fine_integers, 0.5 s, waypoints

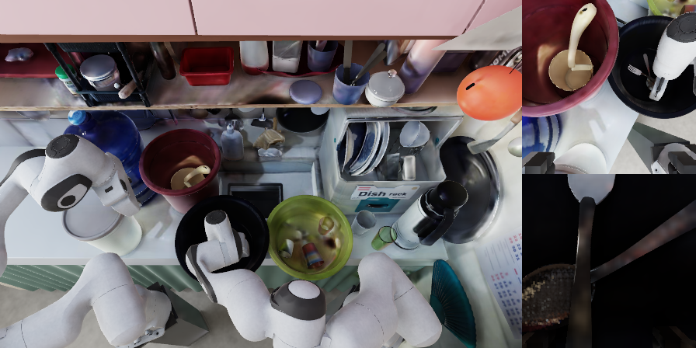R 186 129 17, -25 -2 -97, 9 -100 0, 65. L 288 377 406, 10 -18 -98, -86 -50 0, 78. Camera -135 -12 1233, 51 0 -86, 0 -100 0
18565,12929,1655,31012,1341,-3907,6544,28817,37704,40569,26219,-15089,2642,7770

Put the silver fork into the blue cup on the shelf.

18520,13029,1793,31053,1302,-3867,6048,28810,37726,40584,26223,-15093,2638,7800
